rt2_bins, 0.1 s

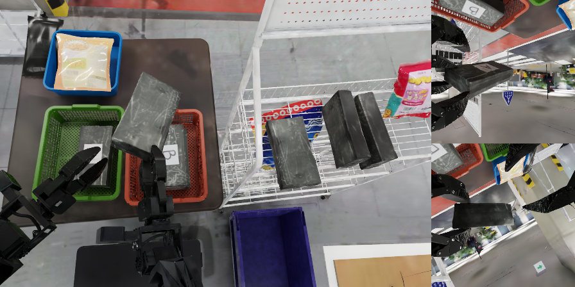R 381 -127 196, 99 10 -4, 9 -48 87, 48. L 382 -16 194, 72 -69 -10, 5 -9 99, 78. Camera 171 -218 867, 32 -10 -94, -5 -99 9

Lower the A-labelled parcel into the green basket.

0 129 130 126 129 130 129 247 128 128 129 127 128 128 51
